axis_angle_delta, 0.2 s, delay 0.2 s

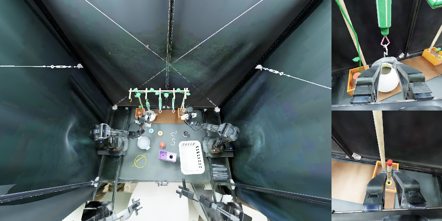R 334 -197 141, 85 19 -50, 22 -98 0, 8. L 251 182 198, 95 -27 -18, -28 -96 1, 24. Camera -217 19 1254, 44 -1 -90, 2 -100 2

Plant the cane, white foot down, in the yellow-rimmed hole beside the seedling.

right position: -0.2 0.2 -0.5; rotation: 0.67 -0.64 -0.38 0.9; gripper: 0.0
left position: 0.0 0.0 0.0; rotation: -0.57 0.09 -0.81 0.1; gripper: 2.5
